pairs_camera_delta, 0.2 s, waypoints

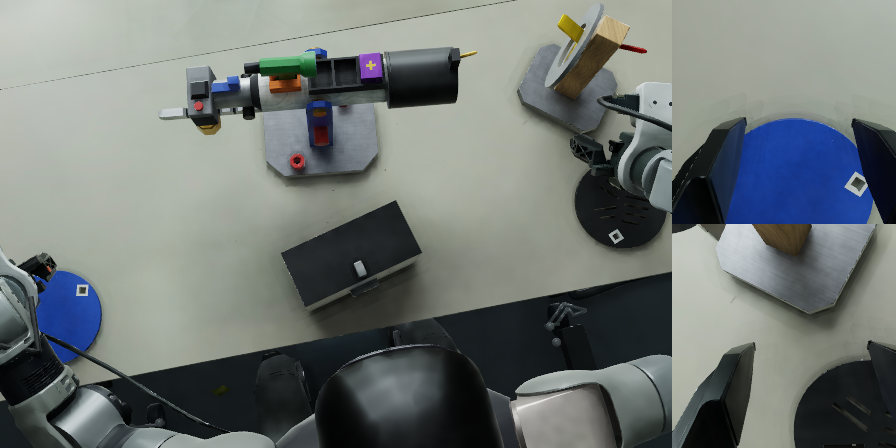R 323 -98 920, -17 -37 91, 98 4 20, 63. L -377 59 904, -20 -16 97, 85 -51 9, 59. Camera 933, 0 -20 -98

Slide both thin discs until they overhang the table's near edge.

R: position x=+40 y=+10 z=+12 rotation rx=-9.1 ry=+11.8 rz=-2.9 grip=-1 | L: position x=-2 y=+0 z=-3 rotation rx=+0.0 ry=-0.3 rz=-0.5 grip=+1
